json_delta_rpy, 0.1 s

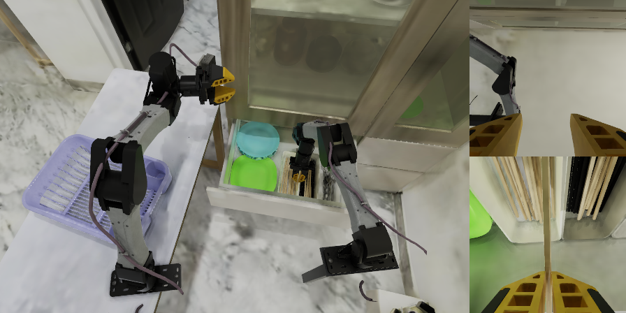R 362 -246 -237, -50 16 -85, -33 -94 2, 3. L 441 20 291, -9 -100 0, 3 0 100, 42. Camera -87 43 860, 47 -2 -88, -9 -100 -2

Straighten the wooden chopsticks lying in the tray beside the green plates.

{"right": {"position": {"x": -0.3, "y": 0.0, "z": -2.3}, "grip": 0.00}}
